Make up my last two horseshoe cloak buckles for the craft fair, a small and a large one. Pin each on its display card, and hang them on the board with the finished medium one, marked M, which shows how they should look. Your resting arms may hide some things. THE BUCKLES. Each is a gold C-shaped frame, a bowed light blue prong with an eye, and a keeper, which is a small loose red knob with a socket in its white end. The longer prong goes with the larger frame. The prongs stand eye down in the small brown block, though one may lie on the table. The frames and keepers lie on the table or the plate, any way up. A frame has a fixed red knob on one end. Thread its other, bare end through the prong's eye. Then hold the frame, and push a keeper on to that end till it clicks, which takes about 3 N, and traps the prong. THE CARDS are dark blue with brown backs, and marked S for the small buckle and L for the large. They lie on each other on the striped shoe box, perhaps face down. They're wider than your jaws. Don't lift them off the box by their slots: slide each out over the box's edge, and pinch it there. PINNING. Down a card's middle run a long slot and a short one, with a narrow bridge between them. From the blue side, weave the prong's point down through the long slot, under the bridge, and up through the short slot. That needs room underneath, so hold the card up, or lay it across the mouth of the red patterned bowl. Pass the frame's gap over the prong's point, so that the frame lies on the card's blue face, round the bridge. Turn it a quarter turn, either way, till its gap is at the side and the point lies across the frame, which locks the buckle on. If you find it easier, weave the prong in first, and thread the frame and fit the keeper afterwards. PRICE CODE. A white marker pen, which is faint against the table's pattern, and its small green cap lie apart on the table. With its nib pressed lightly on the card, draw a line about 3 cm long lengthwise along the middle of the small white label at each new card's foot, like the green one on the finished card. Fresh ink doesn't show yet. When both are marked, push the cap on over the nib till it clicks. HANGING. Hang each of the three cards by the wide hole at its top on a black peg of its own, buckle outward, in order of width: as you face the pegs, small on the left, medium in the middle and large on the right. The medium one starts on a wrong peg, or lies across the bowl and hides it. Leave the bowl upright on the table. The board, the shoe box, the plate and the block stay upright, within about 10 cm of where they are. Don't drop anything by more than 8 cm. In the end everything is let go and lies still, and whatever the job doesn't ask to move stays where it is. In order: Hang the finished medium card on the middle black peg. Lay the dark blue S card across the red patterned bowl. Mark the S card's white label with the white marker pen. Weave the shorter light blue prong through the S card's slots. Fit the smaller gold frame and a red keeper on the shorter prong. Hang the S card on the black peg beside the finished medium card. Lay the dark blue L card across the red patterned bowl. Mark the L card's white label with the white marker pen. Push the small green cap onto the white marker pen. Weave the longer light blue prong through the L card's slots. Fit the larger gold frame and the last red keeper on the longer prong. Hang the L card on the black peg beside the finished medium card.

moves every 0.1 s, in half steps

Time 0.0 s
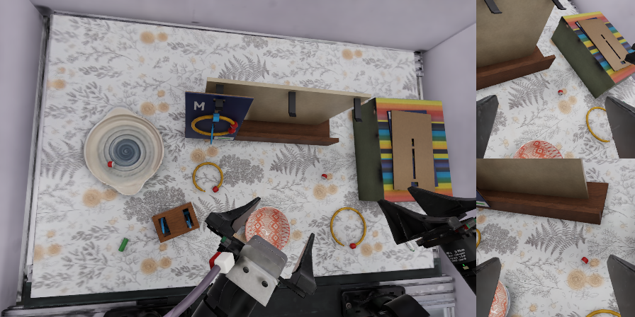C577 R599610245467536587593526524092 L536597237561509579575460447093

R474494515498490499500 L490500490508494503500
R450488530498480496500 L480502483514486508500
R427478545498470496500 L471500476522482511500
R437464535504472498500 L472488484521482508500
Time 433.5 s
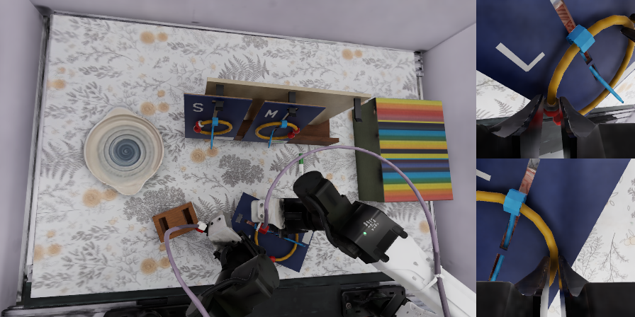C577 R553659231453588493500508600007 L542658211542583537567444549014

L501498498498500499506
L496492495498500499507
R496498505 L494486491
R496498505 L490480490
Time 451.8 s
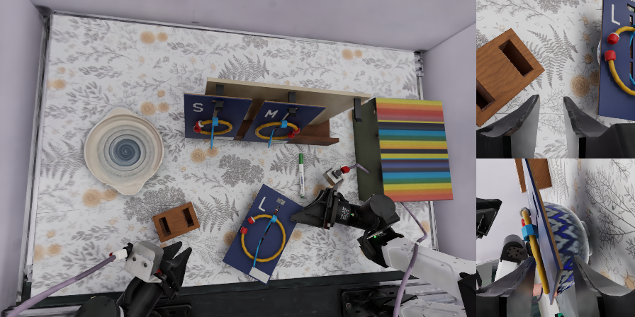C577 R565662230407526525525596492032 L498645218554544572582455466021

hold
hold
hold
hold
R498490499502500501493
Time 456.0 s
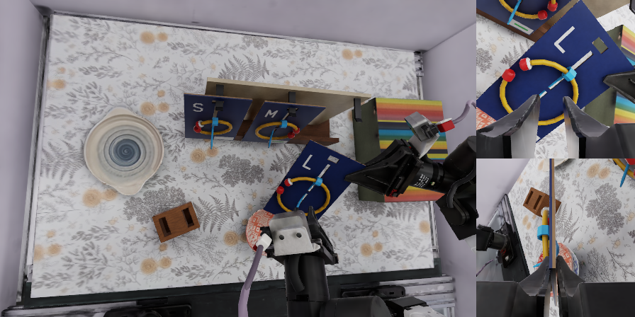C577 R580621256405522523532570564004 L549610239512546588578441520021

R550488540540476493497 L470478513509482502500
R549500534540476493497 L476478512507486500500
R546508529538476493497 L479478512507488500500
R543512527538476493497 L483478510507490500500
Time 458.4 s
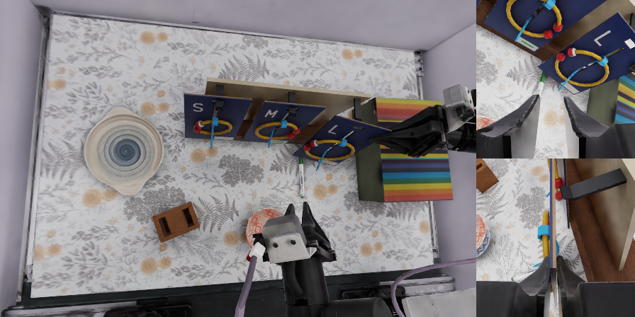C577 R595622275404525515522525594004 L545607241504542591577441524021

R495490496
R497494498
R498498499
R498500499
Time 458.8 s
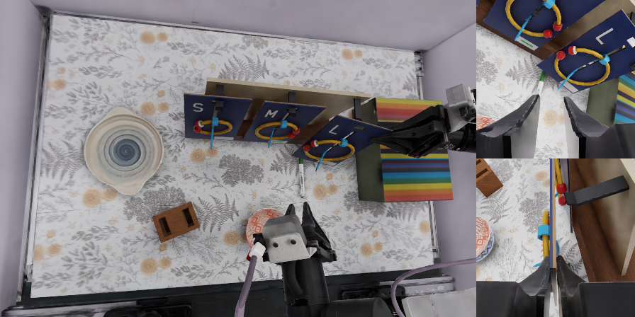C577 R595620275404523515520525595004 L545607241505542591577441523021

hold
hold
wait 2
R499500504
R501498508502502501497
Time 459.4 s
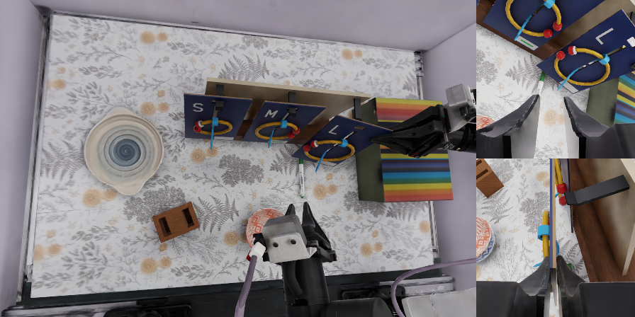C577 R595620275404523515521526594004 L545607241505542591577441523021

R502498514
R502500517
R501502518
R500502520
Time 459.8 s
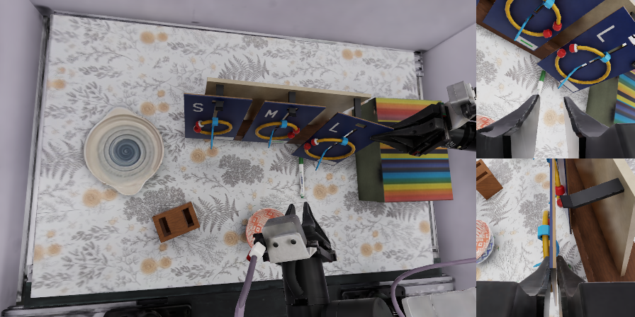C577 R595620276404523515521526594004 L545607241505542591577440523021

R502504521
R502506521
R501504516
R500504510
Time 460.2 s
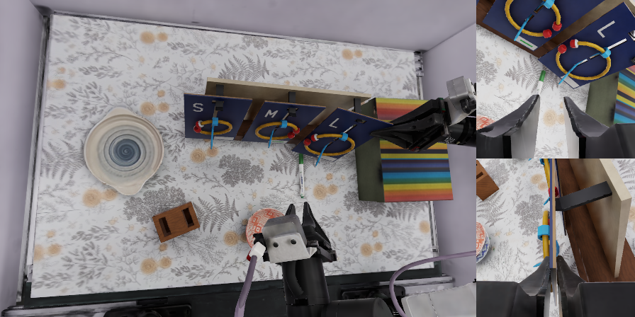C577 R595620278404523515521526594004 L546607241505542591577440523021

R500504507
R501502506
R501502506
R500502507
R501504506
R499502504
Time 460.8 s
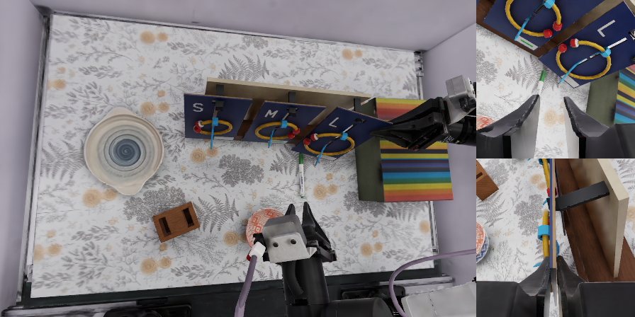C577 R595620279404523515521526594004 L545608241505542591577441523021

hold
hold
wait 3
R499502504
R498504509
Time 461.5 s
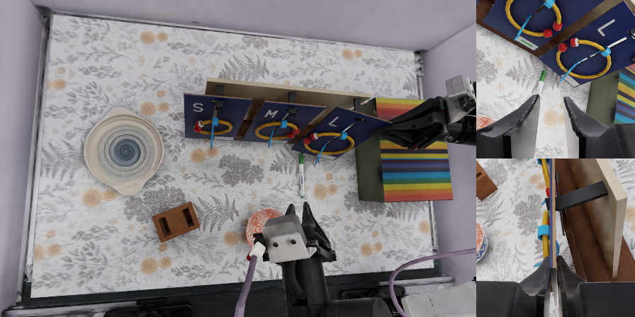C577 R595621279404523515521526594004 L545608241505542591577441523021

R499506514
R501508518
R503510522
R503512522504500495497
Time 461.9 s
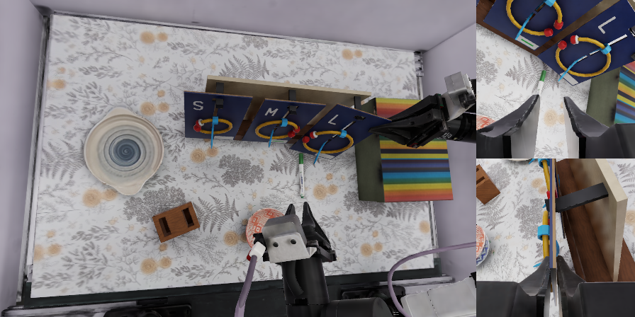C577 R595620280403520514520528594004 L545608241505542591577441523021

R504512518503502492497
R504514515503502492497
R506516509503502492514
R506516509503502492514
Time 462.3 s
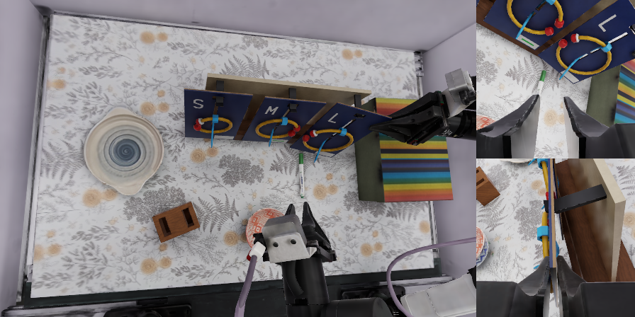C577 R595620282403520514519527594010 L545608241505542591577441523021

R506516509503502492512
R505518506502502491500
R505518504499502492500
R506518502498504493500
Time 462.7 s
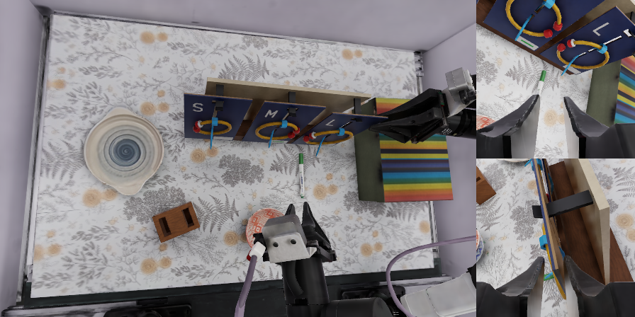C577 R595621283403520515520525595017 L545608241505542591577441523021

R504514501498504493500
R504510498496502495500
R501508496
R502506494
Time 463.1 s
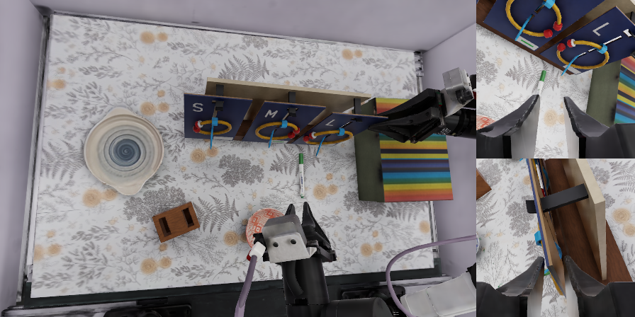C577 R595622283404523516521525595017 L545608241505542591577441523021

R501502496
R500502497
hold
hold
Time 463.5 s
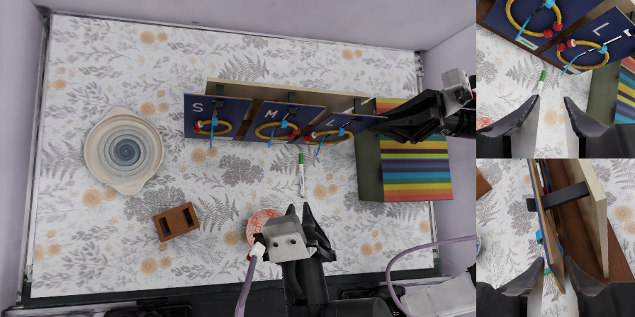C577 R595622283404523515521526594017 L545608241505542591577441523021

hold
R511496498502504501507
R521492498502510501507
R525488496502512501512
R530472497504516501507
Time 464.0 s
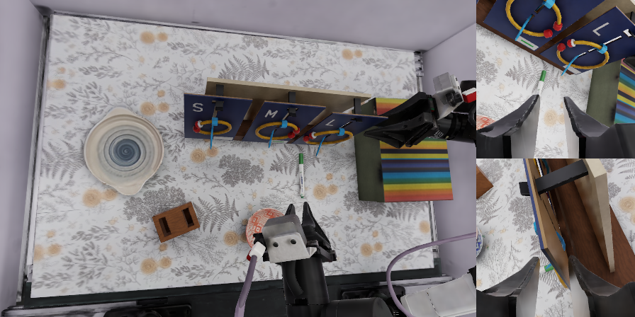C577 R597626282404523517523531592027 L545608241505542591577441523021

R533452499510516500505
R531446498513516500500
R530450500513516500500
R530460500508516499500
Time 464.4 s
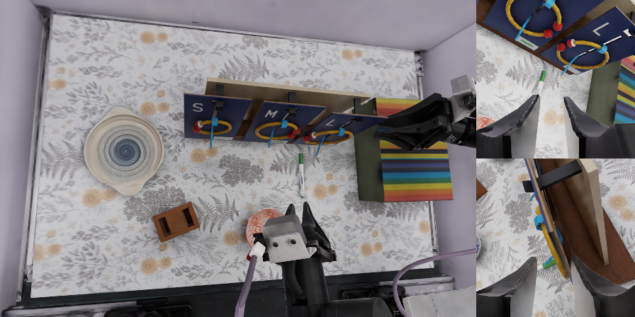C577 R601623281406523524530529591029 L545608241505542591577441523021

R533456492508522499500
R536450485508528499500
R539440477508532499500
R539428481511534498500
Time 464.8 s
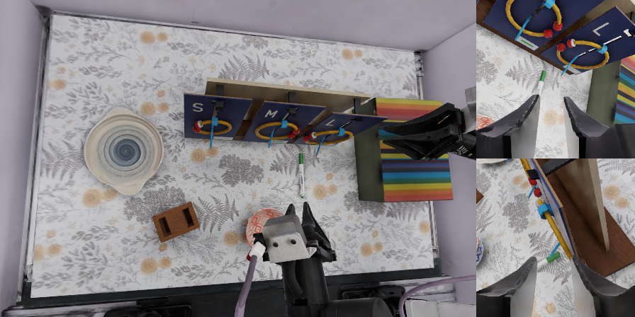C577 R605620277409524534540530586029 L545608241505542591577441523021

R540426487514536498500
R541438485510536500500
R530454493507528500500
R522464504507518500500
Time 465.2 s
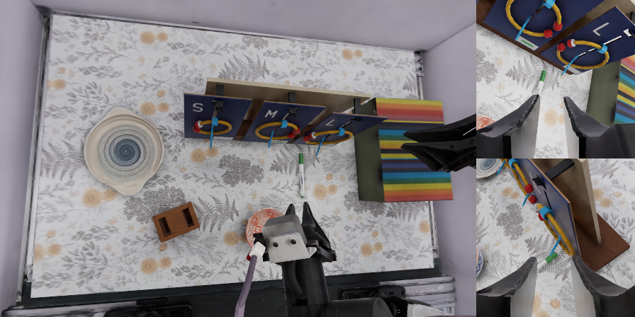C577 R610613273415523547552528581029 L545608241505542591577441523021

R513476510506510499500
R508486509506508499500
R508486506506506499500
R506486505506506499500
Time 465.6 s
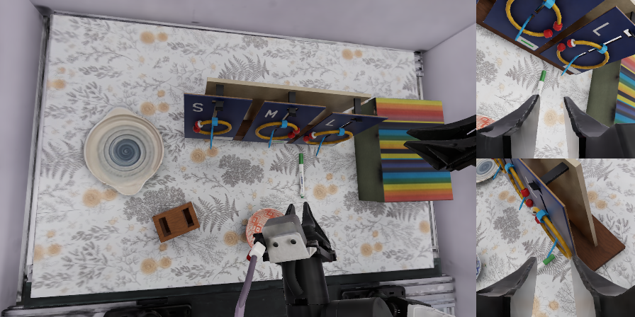C577 R610612274416523549554528580029 L545608241505542591577441523021

R505486504506504499500
R504488501506502499500
R503488500
R501492498
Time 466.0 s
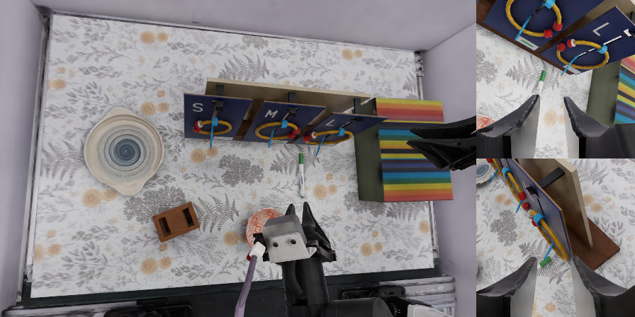C577 R611611275417522550555526579029 L545608241505542591577441523021

hold
hold
hold
hold
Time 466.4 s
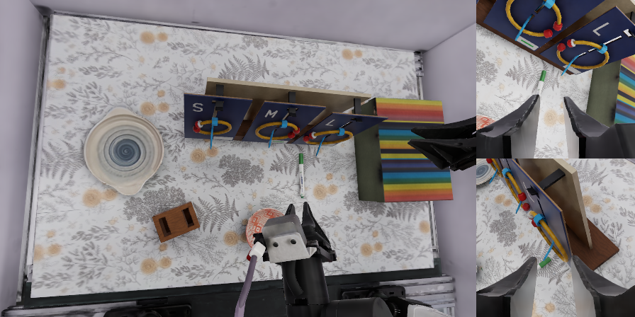C577 R611610275417522551555525580029 L545608241505542591577441523021

hold
hold
hold
hold
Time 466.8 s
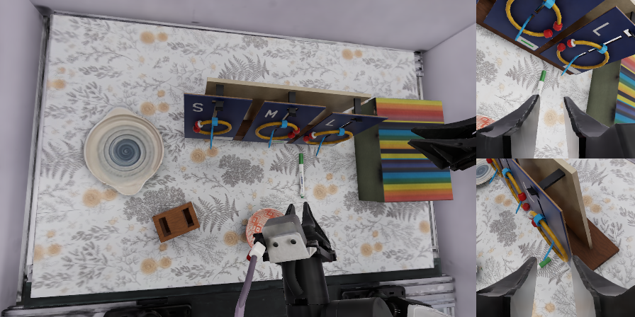C577 R611610275417522551555525580029 L545608241505542591577441523021

hold
hold
hold
hold
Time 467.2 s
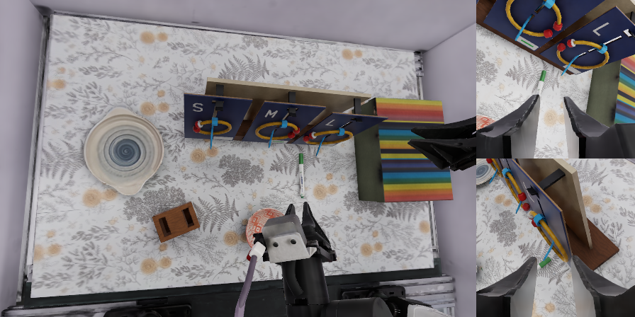C577 R611610275417522551555525580029 L545608241505542591577441523021

done
